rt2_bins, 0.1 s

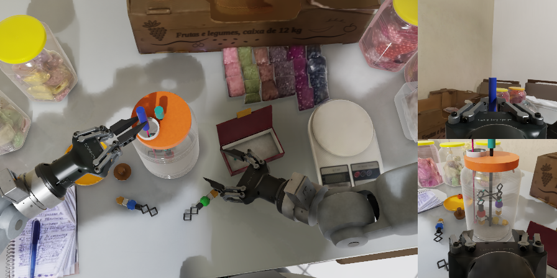R 332 -1 117, 59 66 -47, 75 -66 0, 69. L 389 127 285, 42 -90 8, -91 -42 4, 14. Camera 100 53 980, 32 -6 -95, -17 -99 0

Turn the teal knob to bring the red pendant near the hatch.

0 128 128 128 128 128 128 81 128 130 128 127 124 128 255
